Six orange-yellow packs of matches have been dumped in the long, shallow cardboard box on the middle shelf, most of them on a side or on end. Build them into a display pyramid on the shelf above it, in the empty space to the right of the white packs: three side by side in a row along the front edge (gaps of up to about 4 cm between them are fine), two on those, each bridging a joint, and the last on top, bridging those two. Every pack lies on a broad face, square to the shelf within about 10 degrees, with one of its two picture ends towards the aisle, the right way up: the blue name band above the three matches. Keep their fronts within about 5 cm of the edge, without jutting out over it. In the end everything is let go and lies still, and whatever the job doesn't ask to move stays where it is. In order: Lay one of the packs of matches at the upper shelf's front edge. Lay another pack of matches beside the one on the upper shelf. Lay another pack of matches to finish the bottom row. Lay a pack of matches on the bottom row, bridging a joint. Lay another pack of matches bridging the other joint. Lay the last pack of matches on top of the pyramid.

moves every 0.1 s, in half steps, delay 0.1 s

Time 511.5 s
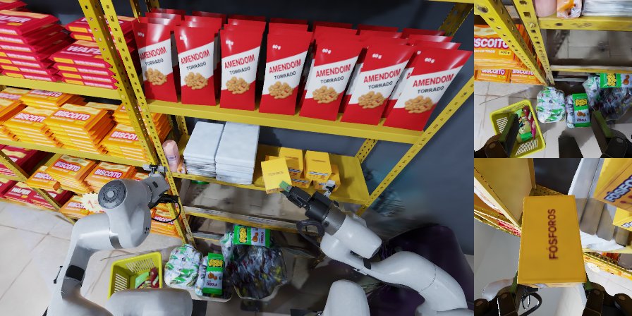C548 R544656359422490562514593534067e672699259 L430687360504587549600500492090e437644209

R551468527485514508490
R532480517491508507490
R534488523489508507490
R543490532483512510490e491458471
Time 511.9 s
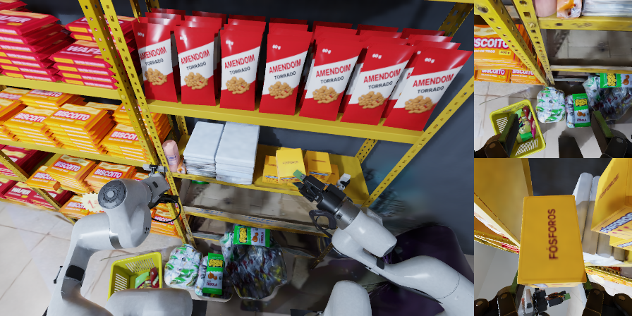C548 R554649364429491570511596524067e671689250 L430687360504587549600500492090e437644209

R558486536483516510490e486442457
R553494529483514510490
R543506526483510510490
R535508527485508508490
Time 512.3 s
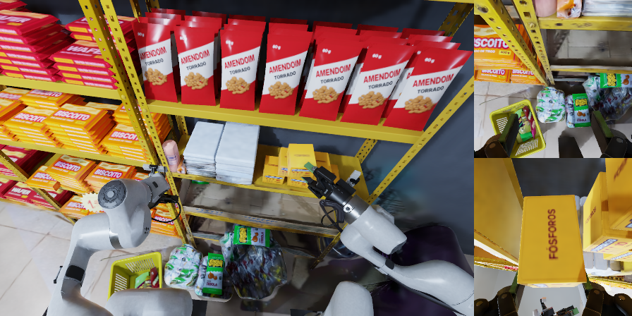C548 R564648370436494577507599513067e669682244 L430687360504587549600500492090e437644209

R526506521488508505490
R515504513494504503490e495488494
R509508509496502502490
R505516512496502502490
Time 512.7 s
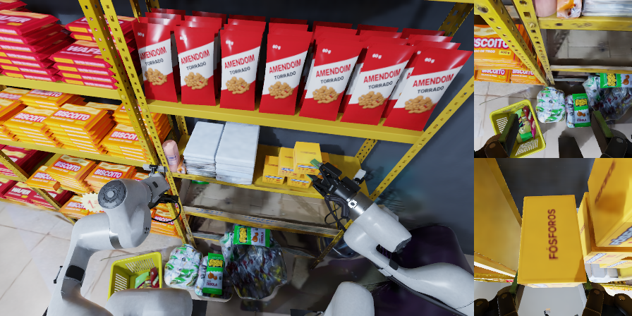C548 R570649374441498580502600505067e668679241 L430687360504587549600500492090e437644209

R507516513
R505512512496502502490e501498506
R505512512e498490504
R505510510496502502490
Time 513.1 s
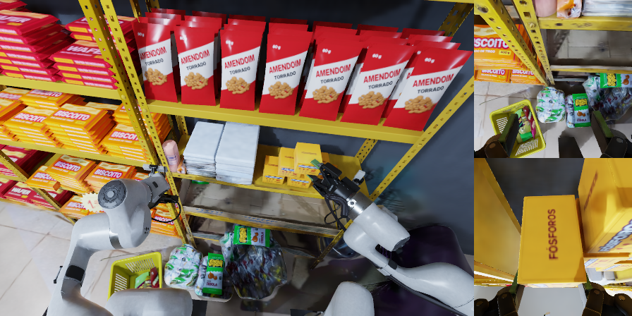C548 R572651376442499581501600502067e668681241 L430687360504587549600500492090e437644209

R507512507
R505510506
R500506504e498492502
Re498488502
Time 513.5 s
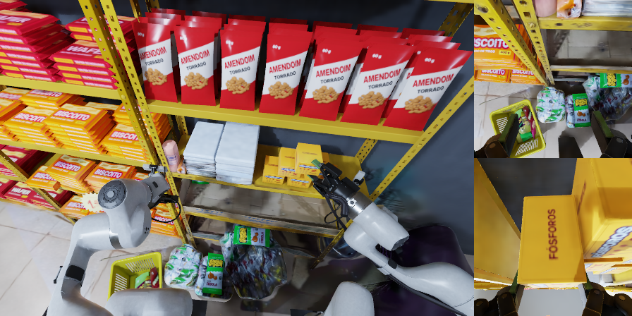C548 R573653378443499582500600501067e668680241 L430687360504587549600500492090e437644209

R498502502
hold
hold
hold
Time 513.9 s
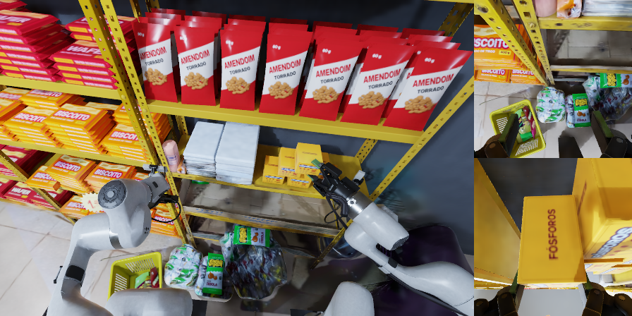C548 R573653378443499582500600501067e668679242 L430687360504587549600500492090e437644209

R498500500498500500524
R498500500500500500524
R500498500500500500524
R502500502500500500517
